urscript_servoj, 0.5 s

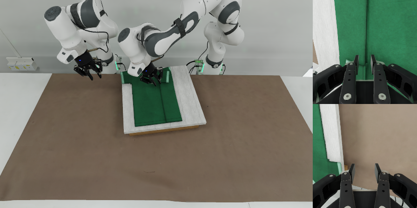R joints 13 -28 -11 -139 7 111 -6, 398 -343 206, -2 21 -98, 14 -97 -21, 44. L joints -33 25 -32 -88 22 85 -72, 370 -23 137, -5 42 -91, 13 -90 -42, 26. Camera 1059 -38 880, -59 1 -81, 0 100 2
servoj([0.2243, -0.4896, -0.1839, -2.4226, 0.1259, 1.9395, -0.1023]) # right
rq_move(128) # right
servoj([-0.5714, 0.4359, -0.5551, -1.5394, 0.3851, 1.4903, -1.2586]) # left
rq_move(178) # left

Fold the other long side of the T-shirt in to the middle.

servoj([0.2888, -0.4273, -0.0431, -2.4681, 0.2030, 2.0675, 0.0459]) # right
servoj([-0.4038, 0.0264, -0.5624, -1.8772, 0.1348, 1.7271, -0.8416]) # left
rq_move(180) # left
